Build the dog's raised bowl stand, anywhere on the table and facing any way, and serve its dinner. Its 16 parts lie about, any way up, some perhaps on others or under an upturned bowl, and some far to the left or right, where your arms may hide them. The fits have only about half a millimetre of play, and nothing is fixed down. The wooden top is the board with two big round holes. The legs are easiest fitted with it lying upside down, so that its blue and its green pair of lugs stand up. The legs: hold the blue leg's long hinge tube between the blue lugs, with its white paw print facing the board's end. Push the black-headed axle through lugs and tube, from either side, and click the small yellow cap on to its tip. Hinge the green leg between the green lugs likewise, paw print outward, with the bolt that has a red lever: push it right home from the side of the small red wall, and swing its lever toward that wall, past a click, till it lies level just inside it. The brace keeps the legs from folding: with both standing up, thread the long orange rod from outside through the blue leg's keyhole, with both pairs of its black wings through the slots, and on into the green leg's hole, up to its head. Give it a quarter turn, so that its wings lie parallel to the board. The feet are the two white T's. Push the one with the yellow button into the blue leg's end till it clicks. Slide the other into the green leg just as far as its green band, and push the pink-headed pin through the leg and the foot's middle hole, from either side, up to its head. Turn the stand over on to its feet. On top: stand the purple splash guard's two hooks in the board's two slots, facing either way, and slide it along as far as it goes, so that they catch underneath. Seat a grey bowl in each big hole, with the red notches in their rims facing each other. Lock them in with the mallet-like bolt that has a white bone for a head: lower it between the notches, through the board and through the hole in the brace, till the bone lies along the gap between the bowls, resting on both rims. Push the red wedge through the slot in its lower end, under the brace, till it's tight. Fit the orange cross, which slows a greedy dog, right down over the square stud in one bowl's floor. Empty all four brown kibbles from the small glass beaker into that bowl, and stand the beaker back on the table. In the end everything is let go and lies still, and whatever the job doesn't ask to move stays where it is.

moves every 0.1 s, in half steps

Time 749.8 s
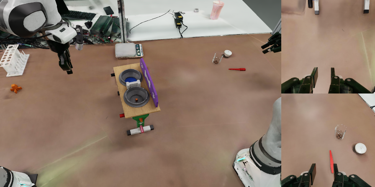C552 R678666459440579515521498598038e705609329 L425639392499600500524500403029e371547286

R539532524503484507500
R538538525504484508500
R538542525504484508500
R544552527503484507500
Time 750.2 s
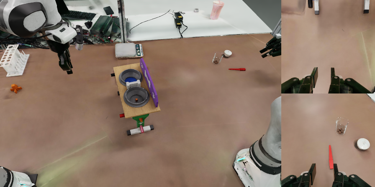C552 R683678461437577509514500599038e704616337 L425639392499600500524500403029e371547286

R539538524504486505500
R531544525504486505500
R525544524504488505500
R526546522505488503500e481528550
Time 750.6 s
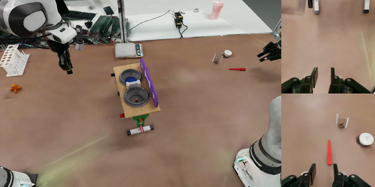C552 R686688464434575505510502600038e703621345 L425639392499600500524500403029e371547286

R526542519505488503500e481522547
R523522515505490503500
R513506513506492502500
R503494509506494502500
